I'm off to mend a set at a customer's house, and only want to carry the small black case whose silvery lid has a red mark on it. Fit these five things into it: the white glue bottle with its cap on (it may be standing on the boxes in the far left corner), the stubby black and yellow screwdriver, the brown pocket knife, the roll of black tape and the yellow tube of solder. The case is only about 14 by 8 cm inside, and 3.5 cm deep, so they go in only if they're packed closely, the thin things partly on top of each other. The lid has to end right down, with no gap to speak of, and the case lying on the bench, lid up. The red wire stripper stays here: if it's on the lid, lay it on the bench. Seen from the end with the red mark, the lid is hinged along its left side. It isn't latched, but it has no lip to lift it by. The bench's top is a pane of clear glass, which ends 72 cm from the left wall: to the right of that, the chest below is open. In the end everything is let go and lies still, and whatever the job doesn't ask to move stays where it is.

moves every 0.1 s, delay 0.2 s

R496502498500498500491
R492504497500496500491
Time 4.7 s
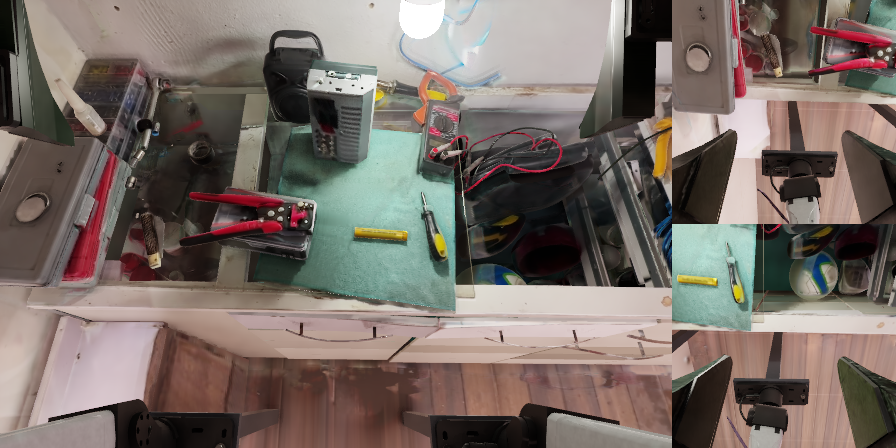C565 R565569309500589545600501499087 L428567307500589545600499501087

R481509492500491500494
R471511488501486500500
R463511483502482500500
R461510482504480500500
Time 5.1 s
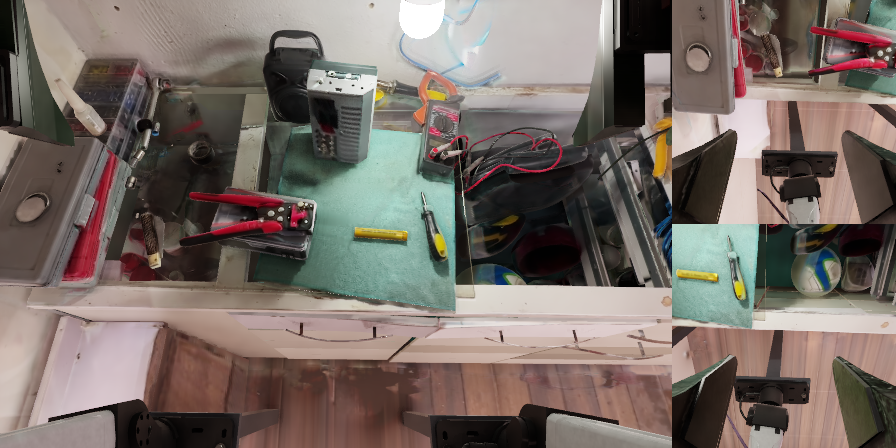C565 R562573308497591542600502502079 L428567307500589545600499501087

R466508486504482500500
R465510489504482500500
R463511491503481501500
R468510492503483501500
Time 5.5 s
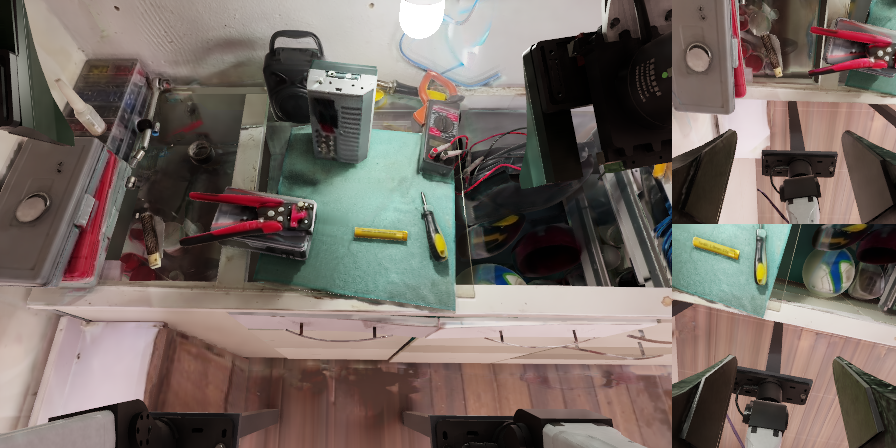C565 R551578303490591541598501521079 L428567307500589545600499501087

R467510495503482501500
R465512497504480501500
R469510497503482501500
R467511499503482502500
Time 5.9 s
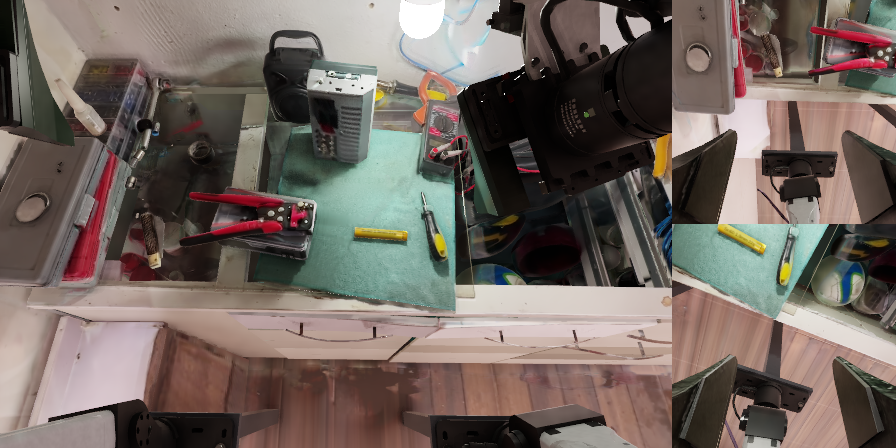C565 R540583301484591538593501538079 L428567307500589545600499501087

R465511502503481502500
R468511502503482502500
R466514503501481502500
R464518504500480501500
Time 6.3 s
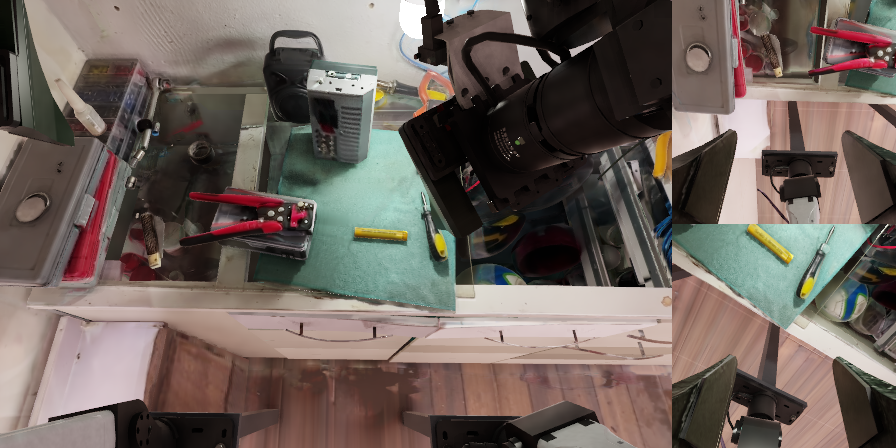C565 R530587300477591535584500554079 L428567307500589545600499501087

R468517503500482501500
R465518502500480501500
R464518503500479502500
R467515502500481502500
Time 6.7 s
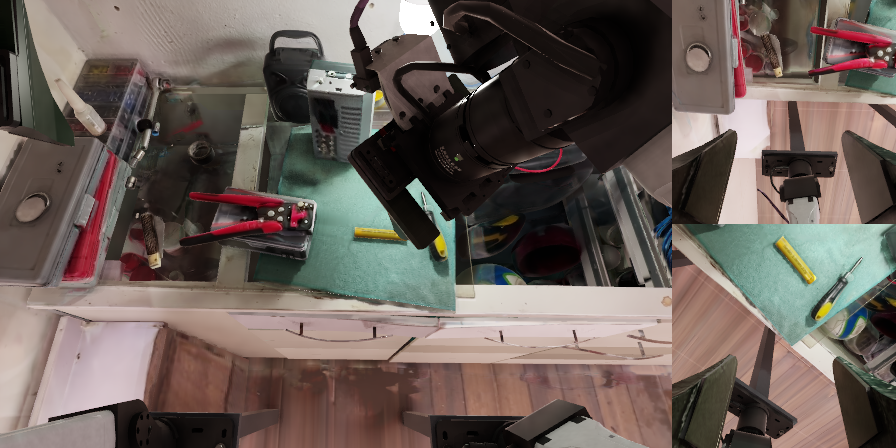C565 R520593301471591530572500569079 L428567307500589545600499501087

R465519502499480501500
R463519502500479501500
R467516502500481501500
R465517505500480502500
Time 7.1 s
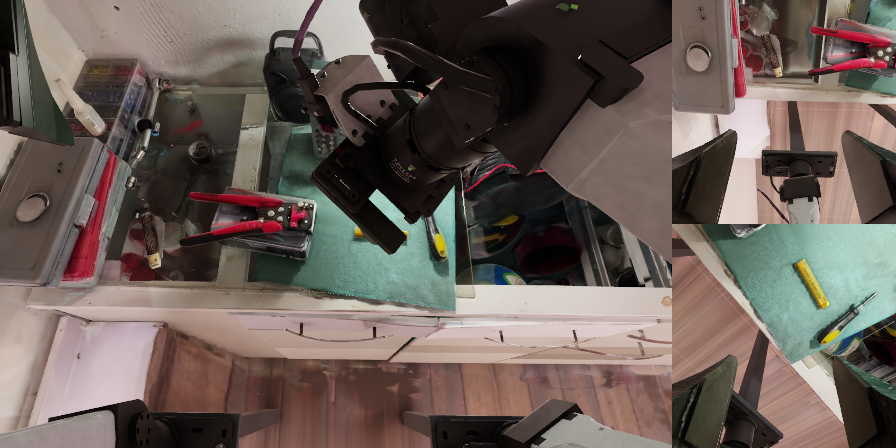C565 R511597302467591525560500580079 L428567307500589545600499501087

R464517509500479502500
R468513508500481502500
R464511513501480503500
R462507518502478504500
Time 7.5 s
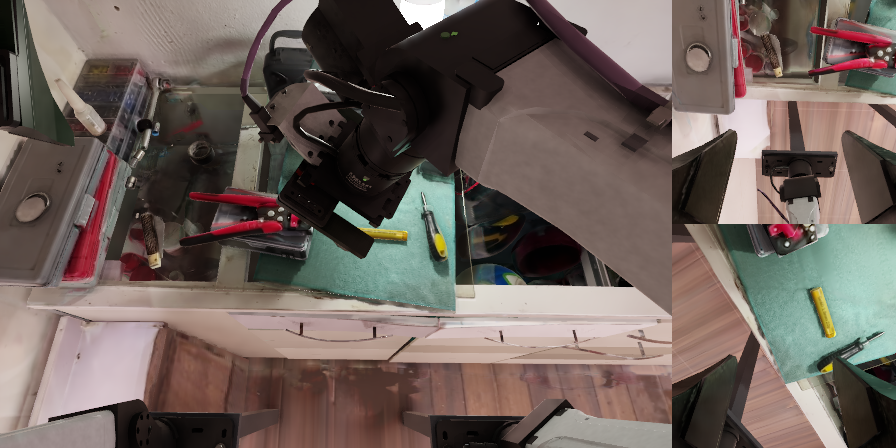C565 R502605304465592517545501589079 L428567307500589545600499501087

R464504517502480504500
R466508516502480504500
R471508512501482503500
R472507512501483503500
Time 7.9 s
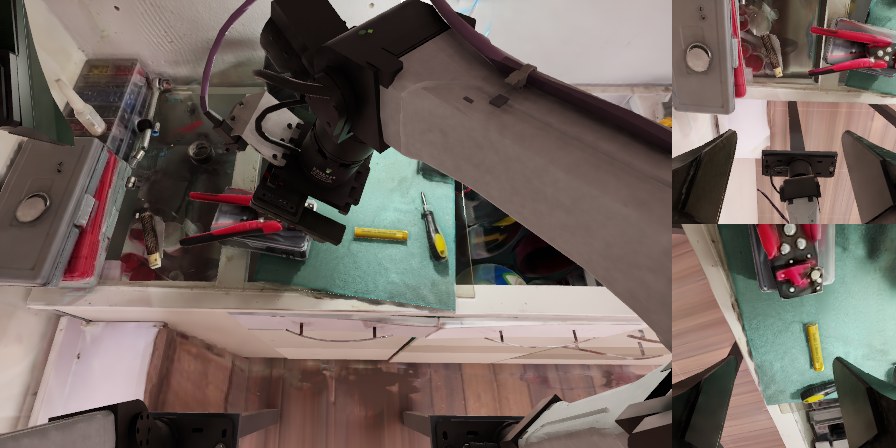C565 R493610309463592511529501596079 L428567307500589545600499501087

R475505510501485503500
R479505506500487503500
R482504504500489503500
R483504503499490503500
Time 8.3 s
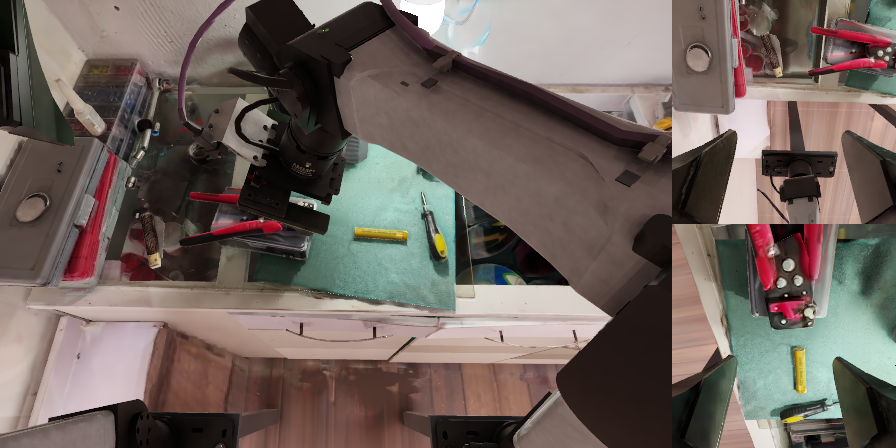C565 R487614313462592506517500599079 L428567307500589545600499501087

R484503503499491503500
R485503502499492503500
R487502500499493503500
R488502500499494503500
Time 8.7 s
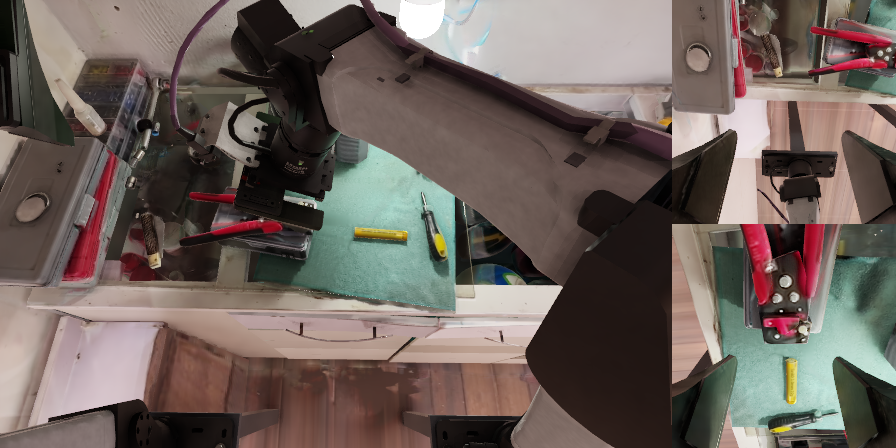C565 R485616315461592504510500599079 L428567307500589545600499501087

R488504500499495503500
R488503500499495503500
R489501499499496502500
R491500498499496502500
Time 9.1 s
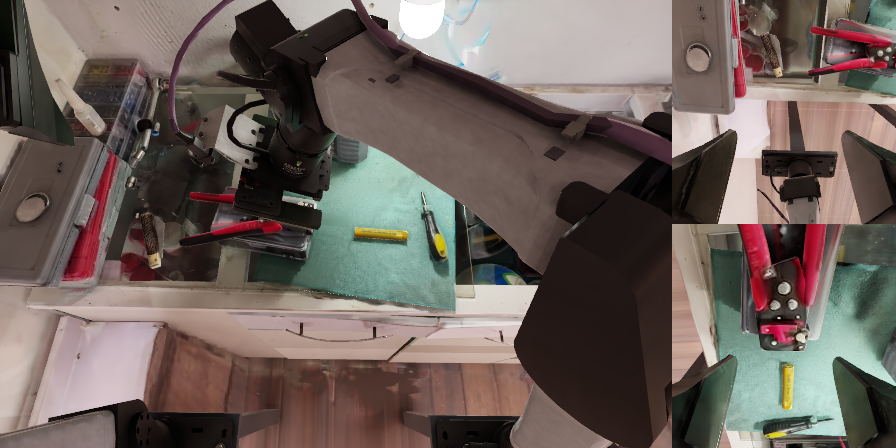C565 R484618316461592503508500600079 L428567307500589545600499501087

R491498497499496502500
R492498498499496502500
R492498498499497502500
R493498497499497502500
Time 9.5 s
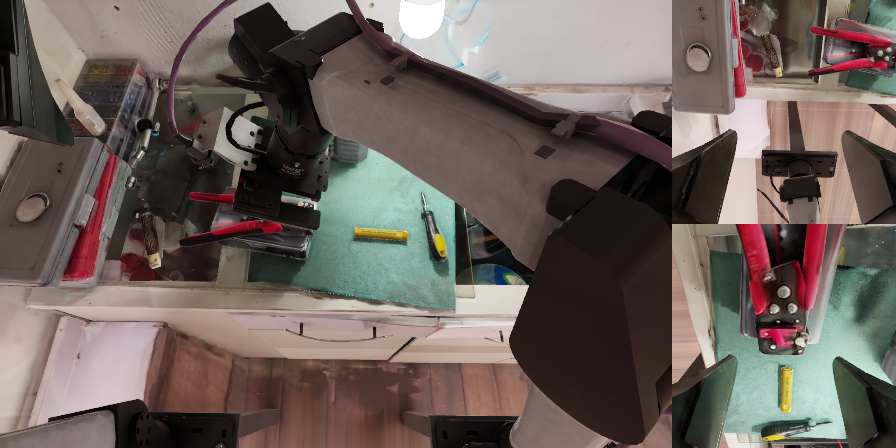C565 R483618316460592503507500600079 L428567307500589545600499501087

R496500497
R499500498
hold
hold
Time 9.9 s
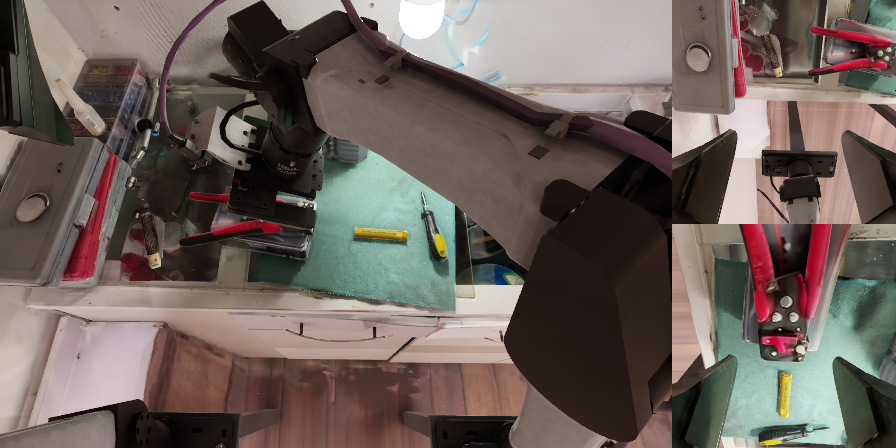C565 R481618316459591501504500600079 L428567307500589545600499501087

hold
R502500499
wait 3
R501504499
R501508500
R501516499
R502523498
R502527498
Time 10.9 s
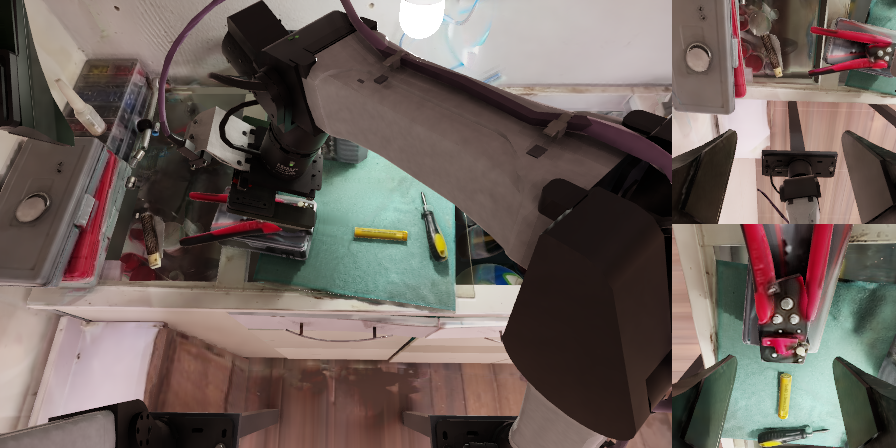C565 R481618316458591501504500600079 L428567307500589545600499501087

R501525499
R500521501
R500519501
R500518501
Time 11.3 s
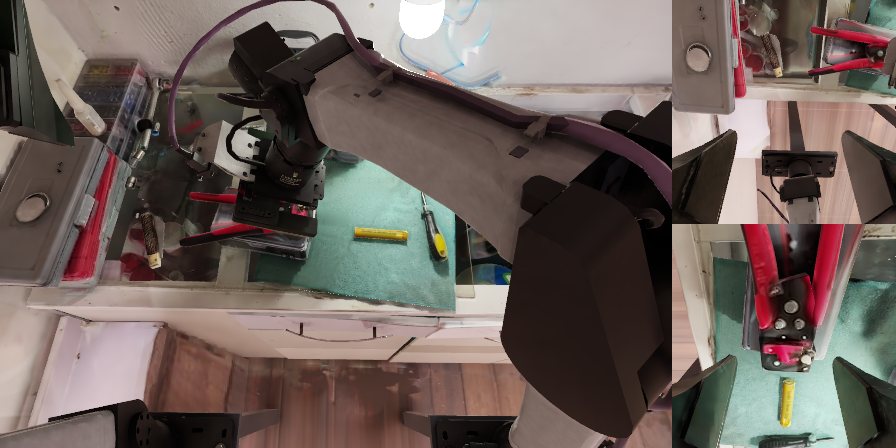C565 R481623315459591500504501600079 L428567307500589545600499501087

R500517500
R501517500
R501517499
R502515499
